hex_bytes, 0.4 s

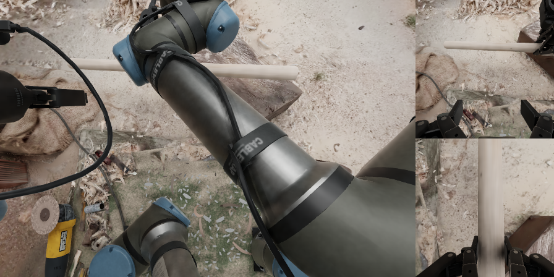R -96 528 392, -15 99 2, 15 1 99, 38. L -297 343 186, -1 88 47, 100 1 -1, 88. Camera 752, 0 96 28, 100 0 0

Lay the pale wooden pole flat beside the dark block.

45594771F7A38509C4FEB800800800800800800000
